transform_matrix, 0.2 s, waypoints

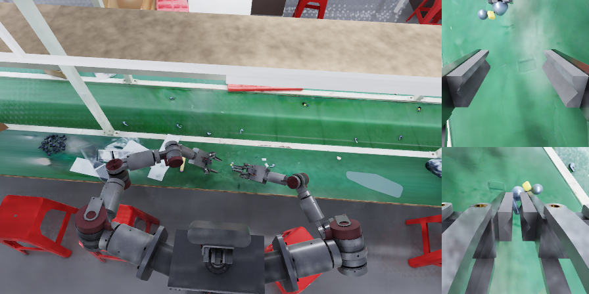R 473 -59 60, 39 75 -53, 92 -28 28, 7. L 476 44 73, 14 -59 -80, -90 26 -35, 54. Camera -141 -7 1375, 49 3 -87, 7 -100 1
right matrix: -0.067 0.919 0.390 0.473 0.598 -0.276 0.753 -0.059 0.799 0.283 -0.531 0.060; gripper: 0.007
left matrix: -0.410 -0.901 0.141 0.476 -0.769 0.258 -0.585 0.044 0.491 -0.349 -0.799 0.073; gripper: 0.054

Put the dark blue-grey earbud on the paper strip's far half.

right matrix: -0.106 0.913 0.393 0.461 0.587 -0.261 0.767 -0.020 0.803 0.312 -0.508 0.062; gripper: 0.000
left gripper: 0.055
